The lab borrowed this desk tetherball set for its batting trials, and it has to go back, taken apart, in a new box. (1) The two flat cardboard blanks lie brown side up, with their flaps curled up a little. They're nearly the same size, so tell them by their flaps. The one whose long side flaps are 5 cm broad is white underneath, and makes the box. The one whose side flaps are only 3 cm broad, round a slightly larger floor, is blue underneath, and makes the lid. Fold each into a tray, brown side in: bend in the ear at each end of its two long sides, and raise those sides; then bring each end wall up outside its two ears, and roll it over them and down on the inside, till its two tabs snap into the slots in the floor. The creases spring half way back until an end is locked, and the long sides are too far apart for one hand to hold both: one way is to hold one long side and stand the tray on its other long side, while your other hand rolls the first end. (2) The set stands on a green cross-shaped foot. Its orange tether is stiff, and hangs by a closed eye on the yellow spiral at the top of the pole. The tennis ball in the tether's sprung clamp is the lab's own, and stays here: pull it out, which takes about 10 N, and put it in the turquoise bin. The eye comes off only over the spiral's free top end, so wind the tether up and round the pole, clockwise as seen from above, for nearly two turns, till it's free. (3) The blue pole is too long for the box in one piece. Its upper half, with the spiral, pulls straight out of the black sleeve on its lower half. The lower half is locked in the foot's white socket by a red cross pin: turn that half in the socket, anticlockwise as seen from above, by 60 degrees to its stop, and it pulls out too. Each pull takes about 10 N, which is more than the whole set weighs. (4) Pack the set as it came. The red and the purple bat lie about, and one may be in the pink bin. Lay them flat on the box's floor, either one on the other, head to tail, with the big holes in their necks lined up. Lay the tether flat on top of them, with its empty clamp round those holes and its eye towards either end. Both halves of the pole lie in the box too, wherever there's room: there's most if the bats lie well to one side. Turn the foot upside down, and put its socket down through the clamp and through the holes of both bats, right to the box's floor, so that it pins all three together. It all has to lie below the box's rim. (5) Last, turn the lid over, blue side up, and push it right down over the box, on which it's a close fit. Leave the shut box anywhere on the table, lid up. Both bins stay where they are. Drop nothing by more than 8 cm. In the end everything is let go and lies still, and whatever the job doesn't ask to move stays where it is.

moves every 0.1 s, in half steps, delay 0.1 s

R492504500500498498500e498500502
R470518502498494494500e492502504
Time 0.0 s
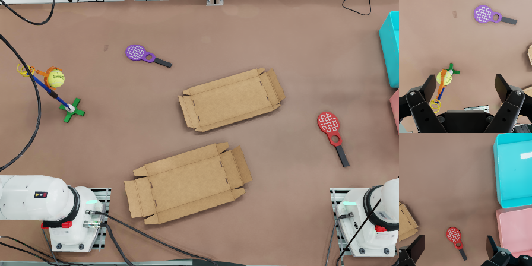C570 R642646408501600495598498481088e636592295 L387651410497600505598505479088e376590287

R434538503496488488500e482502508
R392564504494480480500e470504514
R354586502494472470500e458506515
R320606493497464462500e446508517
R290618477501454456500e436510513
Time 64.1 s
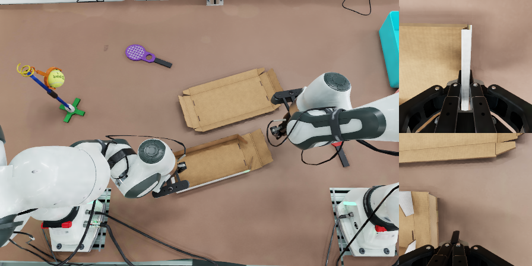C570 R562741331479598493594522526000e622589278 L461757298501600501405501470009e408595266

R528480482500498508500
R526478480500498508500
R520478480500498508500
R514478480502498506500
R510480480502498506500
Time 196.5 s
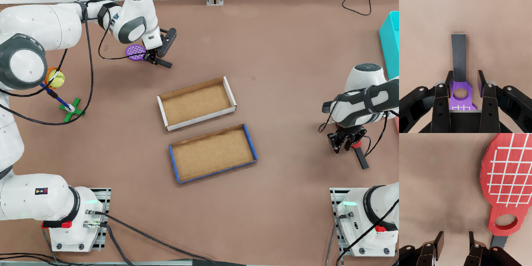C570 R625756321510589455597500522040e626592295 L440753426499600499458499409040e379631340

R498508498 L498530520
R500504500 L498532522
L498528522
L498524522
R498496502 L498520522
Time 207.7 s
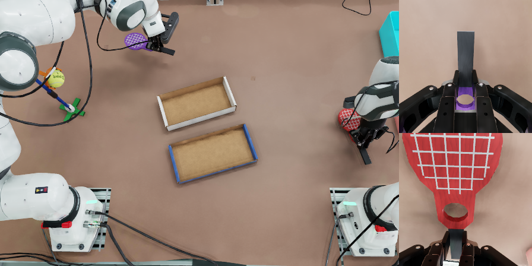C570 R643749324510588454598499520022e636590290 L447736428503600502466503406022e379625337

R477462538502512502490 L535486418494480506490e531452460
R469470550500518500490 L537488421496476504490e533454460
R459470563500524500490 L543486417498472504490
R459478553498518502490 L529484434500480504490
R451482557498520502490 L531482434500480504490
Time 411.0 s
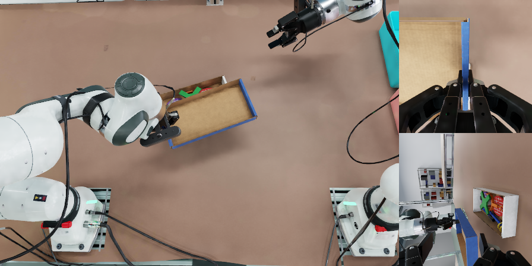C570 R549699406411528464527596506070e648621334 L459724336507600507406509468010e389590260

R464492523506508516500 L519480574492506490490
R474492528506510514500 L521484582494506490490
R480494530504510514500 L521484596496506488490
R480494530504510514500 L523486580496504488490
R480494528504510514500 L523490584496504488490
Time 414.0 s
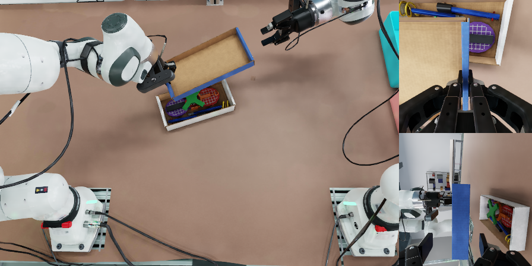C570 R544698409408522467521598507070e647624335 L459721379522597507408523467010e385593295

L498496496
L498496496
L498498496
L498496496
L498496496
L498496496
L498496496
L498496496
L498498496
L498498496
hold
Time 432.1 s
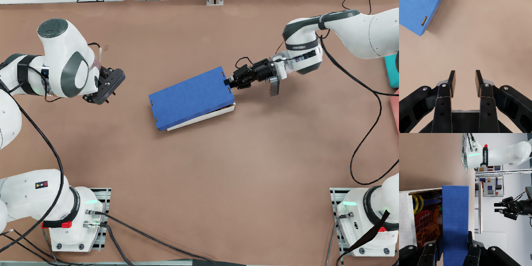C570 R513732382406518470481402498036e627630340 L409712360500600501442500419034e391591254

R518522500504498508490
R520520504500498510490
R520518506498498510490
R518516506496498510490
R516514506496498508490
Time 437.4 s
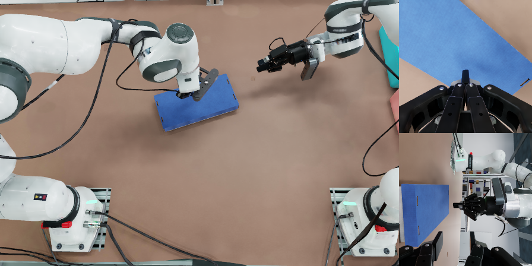C570 R543717392405509469491400498043e642624336 L480733372500600502442502419000e391606317

R508494494 L520520500
R506494496 L516516500
R502496498 L514510498
L510506498
R494500500 L506504498
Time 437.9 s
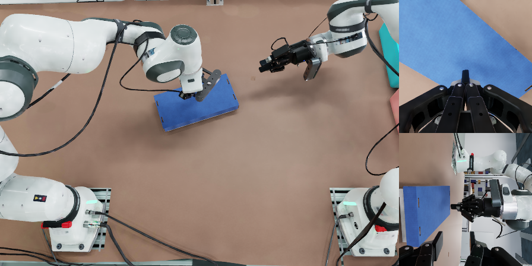C570 R545715391406511469490401497043e642622335 L482735373500600502442502419000e393608319

R494502502 L506504498
R494504504 L506504496
R496502506 L506504496
R496500508 L506504496
R498500508 L504502498
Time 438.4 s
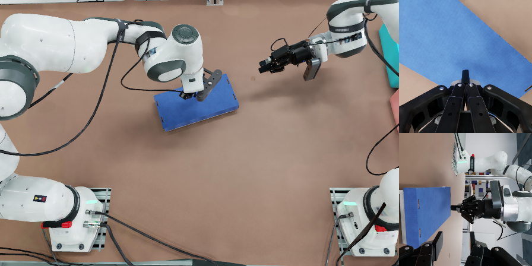C570 R545716390406512468489401497043e641621335 L483735372500600501442501419000e393609320

R498500508
R498500508
R496500506
R498500504
R498502504
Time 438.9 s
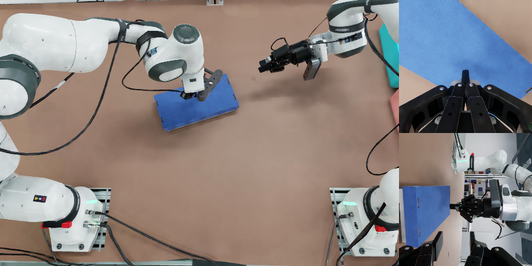C570 R545715391405511469489401497043e641621335 L483736372500600500442500419000e393609321

R498502502
R498502502
R498502502
R498502502
R498502502
R498502502
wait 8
L498514500
L500528500
L502542500
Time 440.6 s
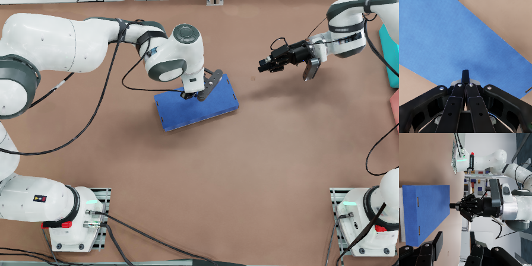C570 R544716391405511469490401497043e641622335 L483735373500600501442500419000e393610321

L504554498
L508550498
L512548496
L514542496498500496500
L514532498
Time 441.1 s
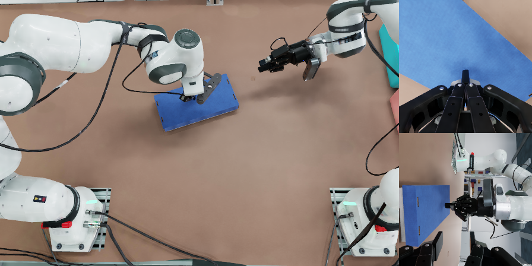C570 R544716391405511469490401497043e641622335 L482741372498600500442499419000e394612323

L514530500
L514530500
L514532500500500496500
L512534498
L512536498
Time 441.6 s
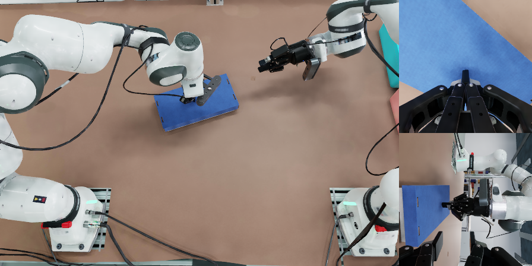C570 R544716391405511469490401497043e641622335 L481744371498600499442498419000e394613324

L512536498498500496500
L514530498
L514528498
L514528498
L514528498
L514528498
L514528498
L514528498
L514528498
L514528498
L514528498
L516482502500500496540
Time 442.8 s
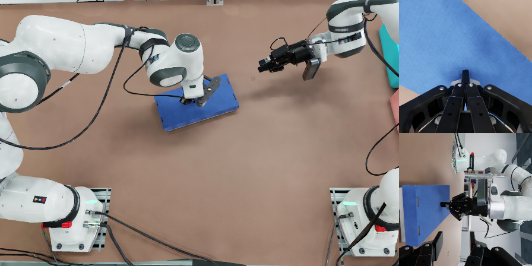C570 R544716391405511469490401497043e641622335 L481745371498600499442497419000e394613325

L518438504502500494540
L504398506502500494537
L484366506502500496523
L436368503500500500510
L400386499
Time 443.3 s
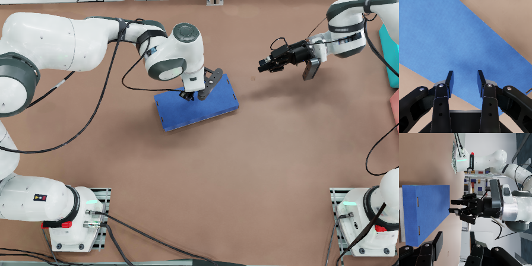C570 R544716391405511469490401497043e641622335 L483732373500600500443500418040e392609320

L384418490
L382442484
L396458481e486440388
L426472481
L444472485
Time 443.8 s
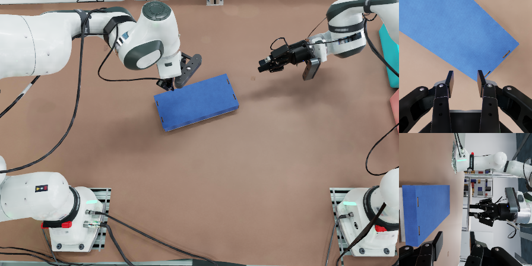C570 R544716391405511469490401497043e641622335 L465717374499600499443499418040e385597305

L454474489
L458474495502504496500
L462476497502502494500
L468478500502502494500
L474480498502502494500
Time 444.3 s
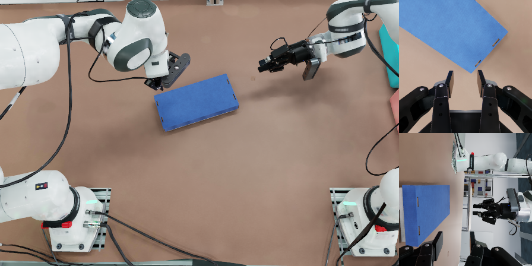C570 R544716391405511469490401497043e641622335 L456714373498600499443498418040e385593295

L478482498502502496500
L482484498
L482482498
L482482498502502494500
L486484498502502494500
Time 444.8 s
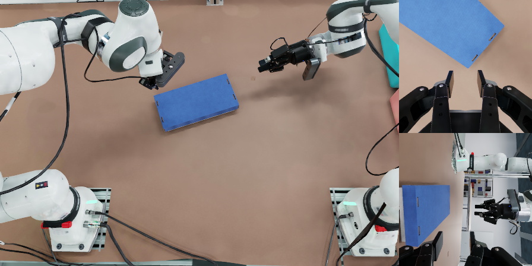C570 R544716391405511469490401497043e641622335 L453712373498600499443498418040e385592291

L490486500
L496488500
L498490500
L500492500500502494500
L500492500500502494500
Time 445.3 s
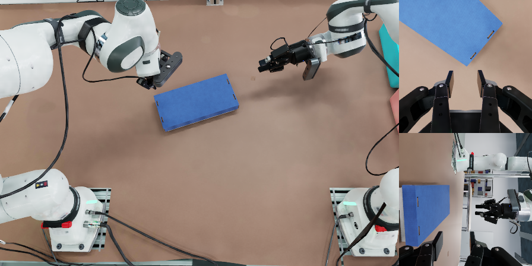C570 R544716391405511469490401497043e641622335 L451711373498600500443499418040e386591288

L498492502
L498494504
L500496504
hold
L504502500
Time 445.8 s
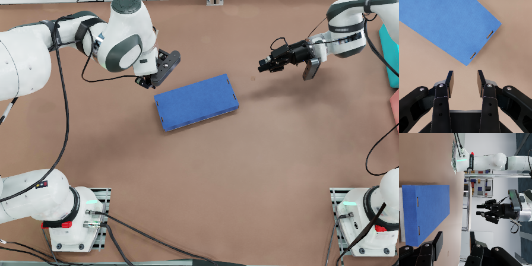C570 R544716391405511469490401497043e641622335 L451710373500600500442500418040e386591287

L504504500
L504502500
L504502500
L504500500
L504500500
L504500500
L504500500
hold
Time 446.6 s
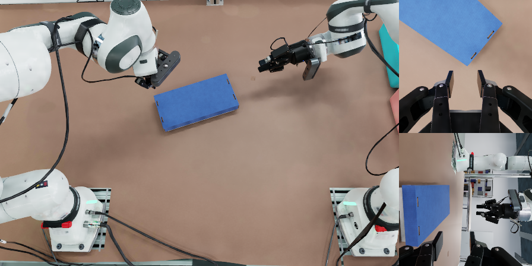C570 R544716391405511469490401497043e641622335 L451710373500600500442500418040e386591286

hold
hold
hold
hold
hold
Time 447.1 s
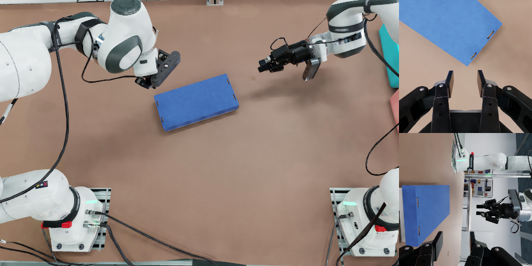C570 R544716391405511469490401497043e641622335 L451710373500600500442500419040e386591286

hold
hold
hold
hold
hold
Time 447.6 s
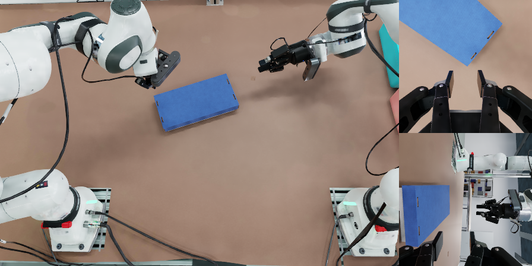C570 R544716391405511469490401497043e641622335 L451710373500600500442500419040e386591286

hold
hold
hold
hold
hold
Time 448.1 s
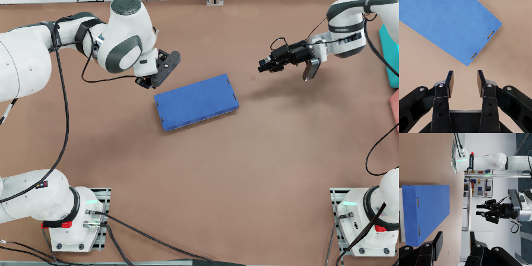C570 R544716391405511469490401497043e641622335 L451710373500600500442500419040e386591286

done
